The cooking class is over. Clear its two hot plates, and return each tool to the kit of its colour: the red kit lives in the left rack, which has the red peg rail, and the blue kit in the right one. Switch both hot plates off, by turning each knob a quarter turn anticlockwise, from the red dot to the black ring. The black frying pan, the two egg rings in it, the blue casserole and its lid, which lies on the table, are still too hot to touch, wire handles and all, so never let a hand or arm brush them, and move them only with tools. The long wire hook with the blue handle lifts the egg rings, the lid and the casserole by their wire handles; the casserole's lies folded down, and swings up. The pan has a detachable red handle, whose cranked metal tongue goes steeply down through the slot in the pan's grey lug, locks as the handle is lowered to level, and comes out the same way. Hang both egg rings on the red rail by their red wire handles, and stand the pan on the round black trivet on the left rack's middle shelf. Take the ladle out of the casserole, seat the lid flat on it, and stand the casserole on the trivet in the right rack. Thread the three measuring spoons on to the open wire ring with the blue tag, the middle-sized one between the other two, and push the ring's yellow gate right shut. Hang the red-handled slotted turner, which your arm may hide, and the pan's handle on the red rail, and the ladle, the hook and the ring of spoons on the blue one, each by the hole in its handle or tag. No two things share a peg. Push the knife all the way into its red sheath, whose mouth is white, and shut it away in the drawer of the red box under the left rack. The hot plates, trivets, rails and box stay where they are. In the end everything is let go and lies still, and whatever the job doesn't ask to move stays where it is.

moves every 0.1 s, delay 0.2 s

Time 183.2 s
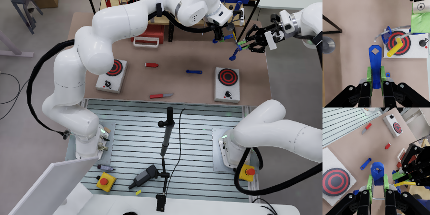C569 R593713411415552491453436561021e651663297 L580724429546588497493500400016e442669377

L505510501500500496490
L506510499500500495490
L506513498500500492490
L507513499499500488490
L503510499499500492490
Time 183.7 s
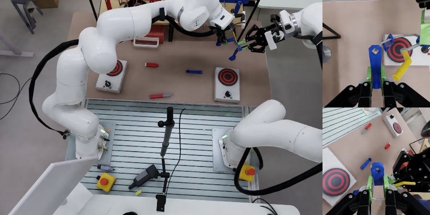C569 R593713411415552491453436561021e651663297 L584729429553585496493500400016e443671379

L502508498500500492490
L506504497500500491490
L505509497499500489490
L503507498499501493490
L503502498500501494490
